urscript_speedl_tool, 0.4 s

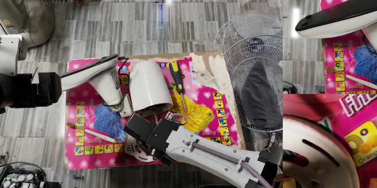R 53 723 63, 1 100 0, 83 -1 -55, 58. L -242 431 170, 0 89 46, 100 -1 2, 94. Camera 739, 0 94 33, 100 0 0

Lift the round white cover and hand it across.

speedl(in_tool([0.002, 0.002, 0.001, 0.00, 0.01, 0.00]), a=5) # right
rq_move(107) # right
speedl(in_tool([0.000, 0.000, 0.000, 0.00, 0.00, 0.00]), a=5) # left
rq_move(0) # left
